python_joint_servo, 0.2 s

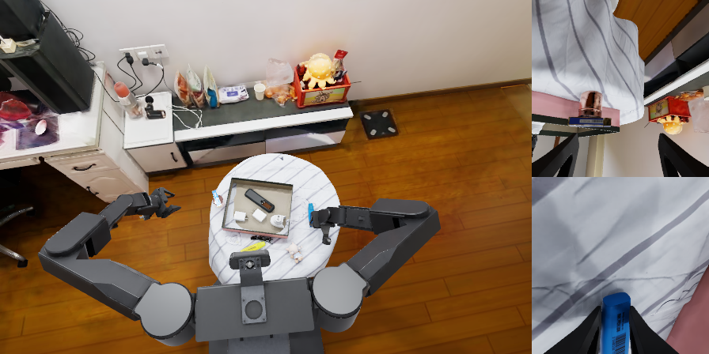R joints -69 57 120 -102 58 21 -19, 321 -261 22, 9 35 -93, 1 94 35, 22. L joints 76 -61 -112 76 -121 37 4, 440 326 114, 29 -57 -77, 89 45 0, 64. Camera -14 -35 1238, 43 -3 -90, -8 -100 -1
right.servo_j([-1.204, 0.995, 2.100, -1.778, 1.006, 0.367, -0.326])
right.gripper.move(0.022)
left.servo_j([1.334, -1.067, -1.961, 1.329, -2.108, 0.654, 0.070])
left.gripper.move(0.064)

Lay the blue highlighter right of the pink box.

right.servo_j([-1.199, 1.008, 2.098, -1.769, 0.999, 0.366, -0.324])
right.gripper.move(0.000)
left.gripper.move(0.065)
